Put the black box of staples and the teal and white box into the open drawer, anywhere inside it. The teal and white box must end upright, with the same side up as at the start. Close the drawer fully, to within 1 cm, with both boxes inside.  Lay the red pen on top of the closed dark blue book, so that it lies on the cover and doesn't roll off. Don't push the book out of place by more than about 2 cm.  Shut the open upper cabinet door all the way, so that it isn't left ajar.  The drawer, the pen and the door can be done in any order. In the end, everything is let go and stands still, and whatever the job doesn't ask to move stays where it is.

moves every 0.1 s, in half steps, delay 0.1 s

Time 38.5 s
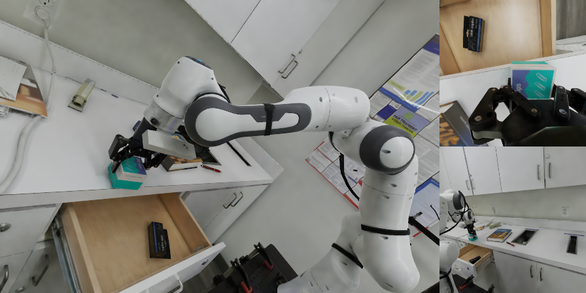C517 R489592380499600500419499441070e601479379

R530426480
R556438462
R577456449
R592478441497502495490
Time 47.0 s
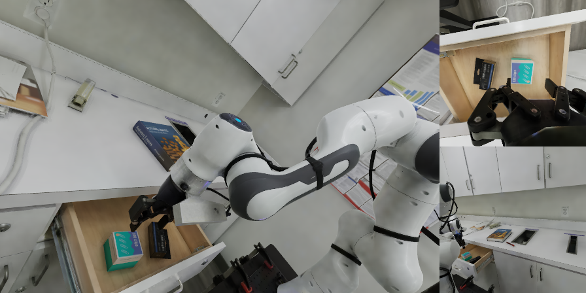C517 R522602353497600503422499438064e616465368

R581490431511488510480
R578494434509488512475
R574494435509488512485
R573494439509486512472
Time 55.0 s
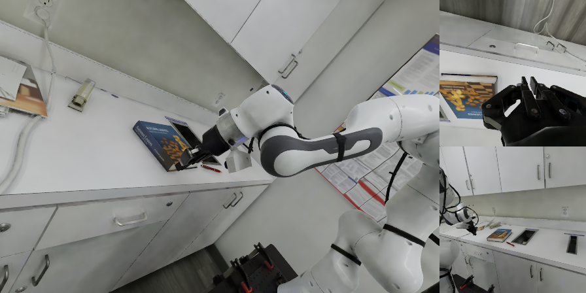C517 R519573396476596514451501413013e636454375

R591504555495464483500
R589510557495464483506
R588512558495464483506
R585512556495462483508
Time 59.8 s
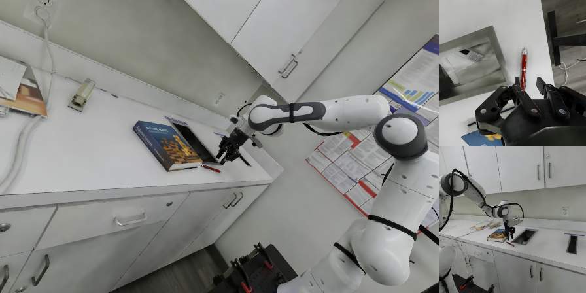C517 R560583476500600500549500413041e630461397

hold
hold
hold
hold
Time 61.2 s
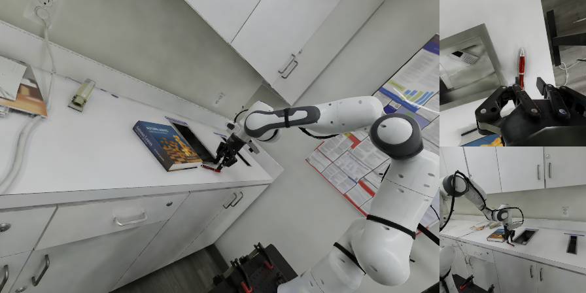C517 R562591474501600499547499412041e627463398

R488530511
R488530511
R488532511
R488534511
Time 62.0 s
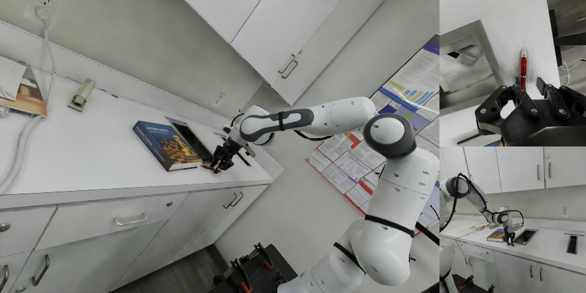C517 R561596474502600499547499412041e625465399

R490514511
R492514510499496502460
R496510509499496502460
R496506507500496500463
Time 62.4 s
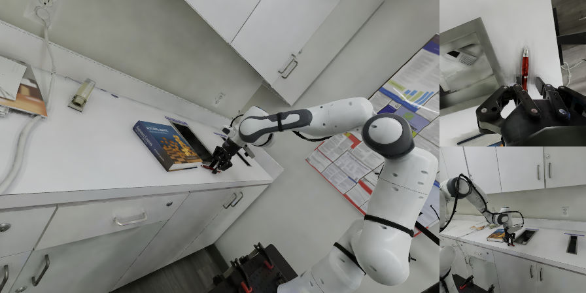C517 R561597475500600500547500412028e624465400

R495502505500498500473
R496502501499498498483
R496502501499500498489
R498502501499500498489
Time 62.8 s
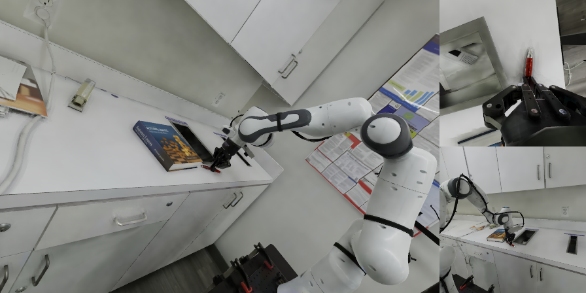C517 R560597475500600500548500412011e624465401

R500502500499500498489
hold
R503502497
R503502497
R503502497
R503502497
R503502497
R503502497
R503502497
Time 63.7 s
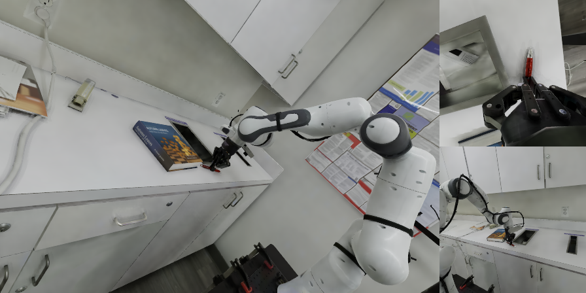C517 R560597476500600500548500413011e624466401

R503502497
R503502497
R503502497
R503502497
R503482497
R503464497
R504436499
R502408501
R491390498
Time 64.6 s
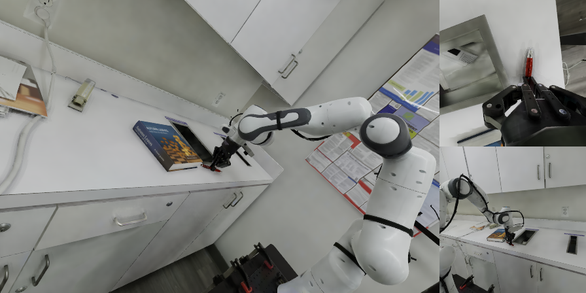C517 R559594475501600498549498413011e625465400

R483384492
R460406482
R441434474
R426460470
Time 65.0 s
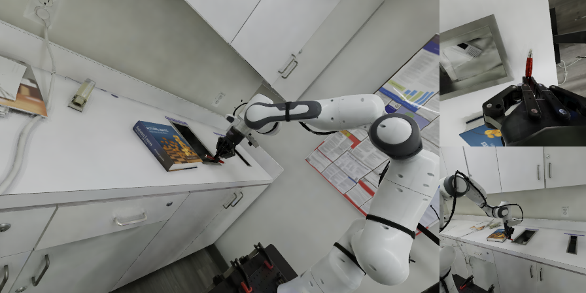C517 R554582474500600498550498413011e627463398

R417476468
R412484473503504497490
R412488480503504497490
R411488484506504498490
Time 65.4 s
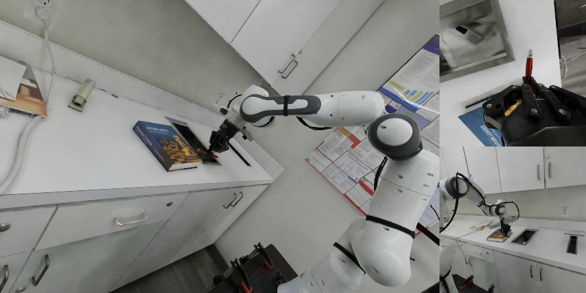C517 R541581467500600497550498414011e623465397

R409488485506506498490
R407486483504506499490
R406484481504506499490
R404482482504504499490
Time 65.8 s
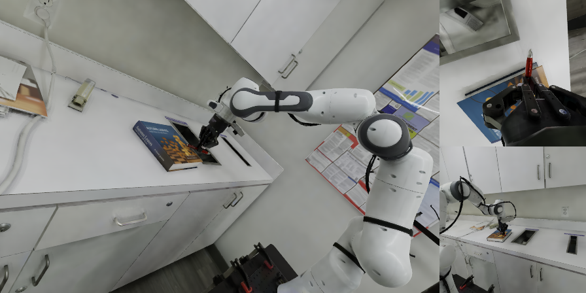C517 R528582463500600497550498413011e616469397

R402482482504504499490
R407484483504504499490
R414488487504506499490
R430488494504506499490
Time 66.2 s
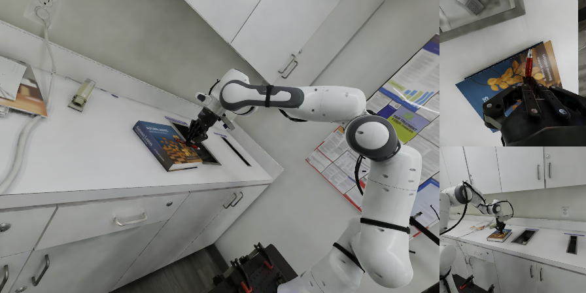C517 R516582458500600497550497414011e610475397

R446496498504506501490
R457502503504506501490
R468504502504506501490
R472502503504506501490
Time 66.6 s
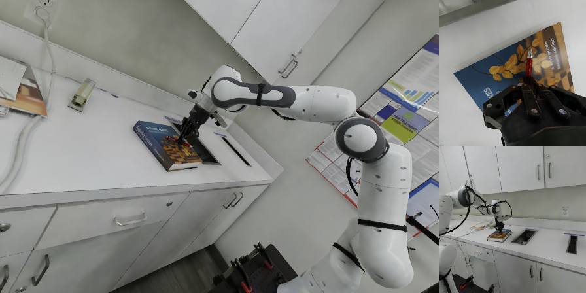C517 R510585457501600497550497413011e606479398

R478492502504504501490
R482490503504504501490
R485494504504504501490
R488498503504506501490
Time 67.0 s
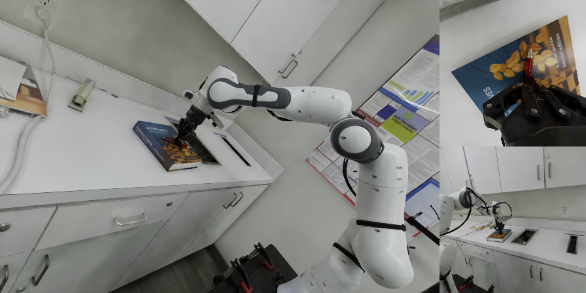C517 R508586457501600498550498414011e605481399

R488504503504506501490
R488506503504506501490
R488506503504504501490
R488506503504504501490
R488506503504504501490
R488506503504504501490
R488506503504504501490
R488506503504504501490
R488506503504504501490
R488506503504504501490
R488506503504504501530
R488506503504504501530
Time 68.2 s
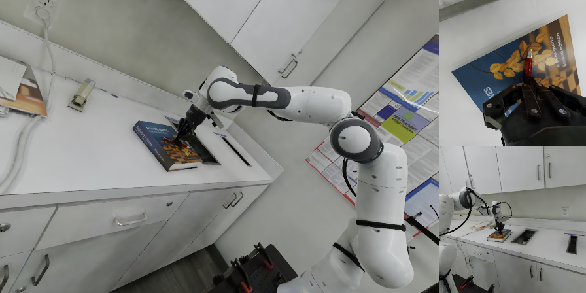C517 R508586457501600498550497413012e604481399

R488506503504504501528
R500500500500500500519
R500500500500500500509
hold
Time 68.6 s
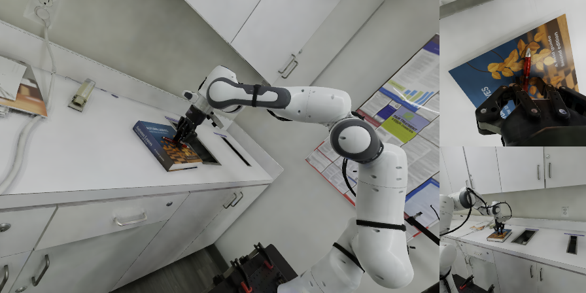C517 R509586456502600497550496414041e604481398

hold
R501482502
R501464502
R508440498500500500509
R513418495501500502509
R530402488501500502529
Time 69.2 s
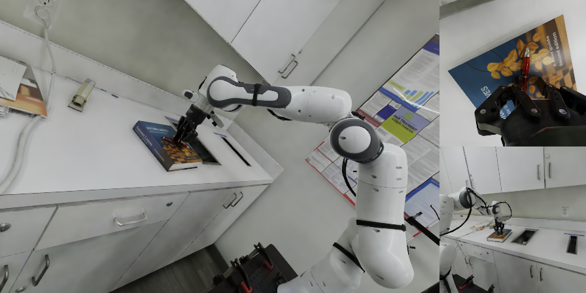C517 R509584455502600496550495414050e605480398

R546394480502500501522
R560402476502500501535
R568414474504500501525
R558438478504500499516
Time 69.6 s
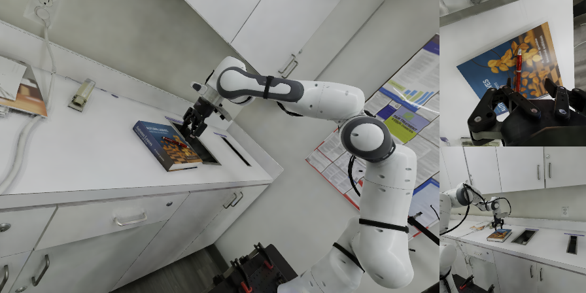C517 R512573453501600495550495414082e610475396

R547458483504500499507
R534472489
R527480493
R521480494
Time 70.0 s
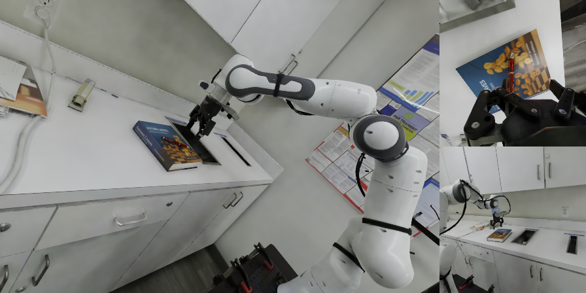C517 R515570452501600494550494414088e613471395

R520478497506500500500
R516478498
R512482499
R504490501
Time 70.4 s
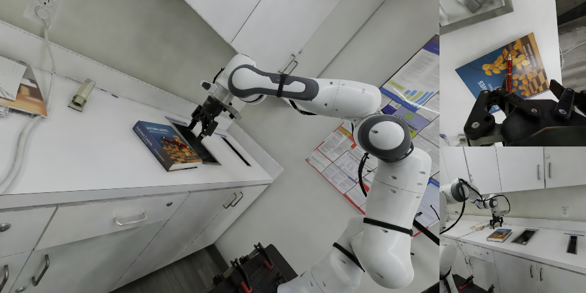C517 R518568451502600496551495414088e615469394

hold
R495506503
R495508503
R495506503
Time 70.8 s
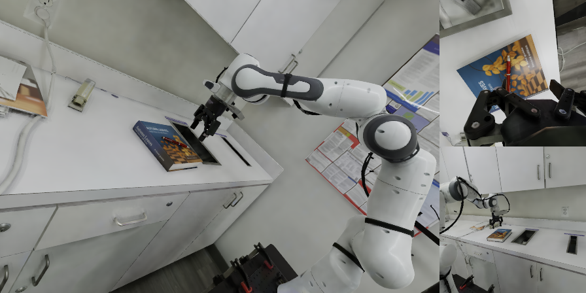C517 R518567451501600497550497414088e617468393

R495504503
R495502503
R495502503
R495502503
R495502503
R495502503
R495502503
R495500503
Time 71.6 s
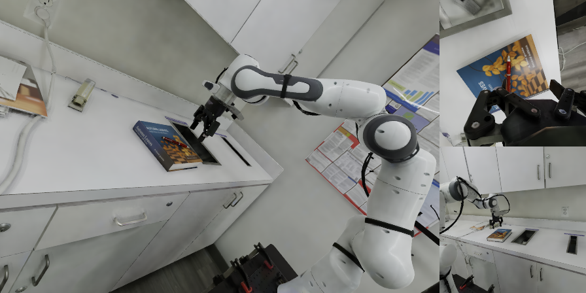C517 R518568451501600497550497413088e616468393

R495500503
R495498503
hold
hold
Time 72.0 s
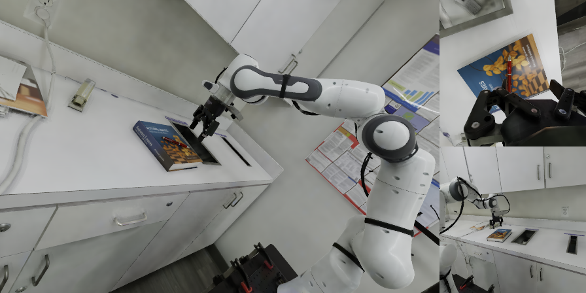C517 R517568451501600497550497413088e616468393

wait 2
R503500497
R503500497
R503500497
R503500497
R503500497
R503500497
R503500497
R503500497
hold
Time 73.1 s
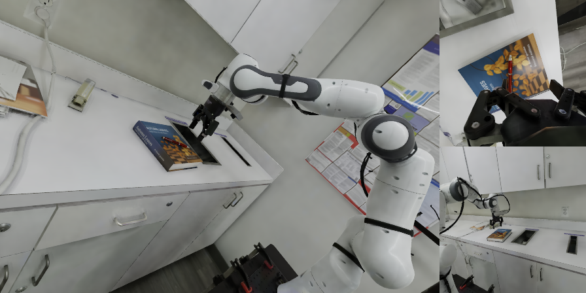C517 R517568452501600497550497413088e616468393

hold
hold
hold
hold
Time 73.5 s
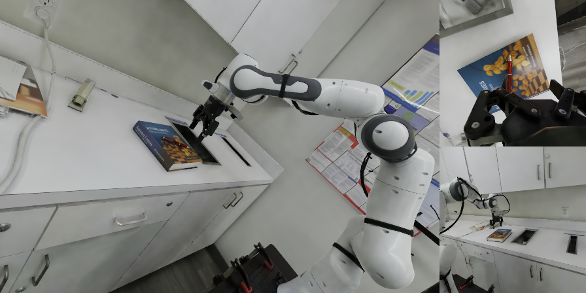C517 R518568451501600497550497413088e616468393

done
